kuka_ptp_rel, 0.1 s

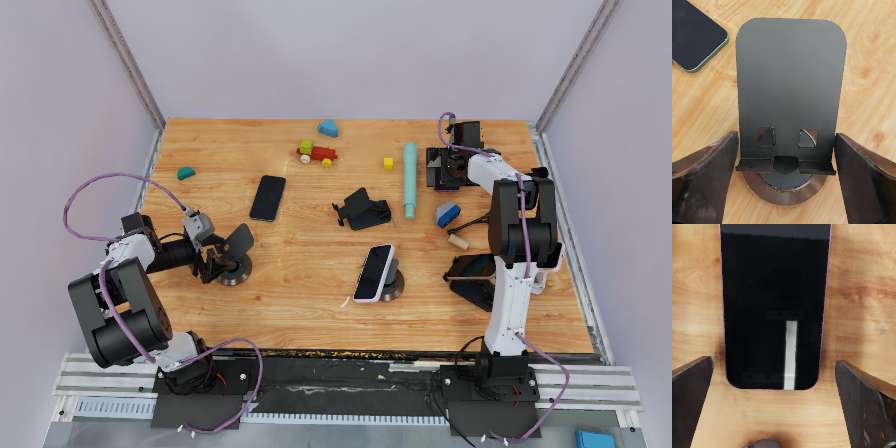R joints 3 126 91 -19 1 2, 522 -273 20, 58 2 -81, 3 -100 0, 90. L joints 27 81 39 -40 66 82, 262 278 87, 46 -79 -40, -87 -50 0, 67. Camera -182 2 959, 51 2 -86, 2 -100 -1

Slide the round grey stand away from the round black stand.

R: GRIP(90.7)
L: PTP_REL {A1 0.03, A2 -0.25, A3 -0.18, A4 0.17, A5 0.33, A6 -0.21}
L: GRIP(91.0)
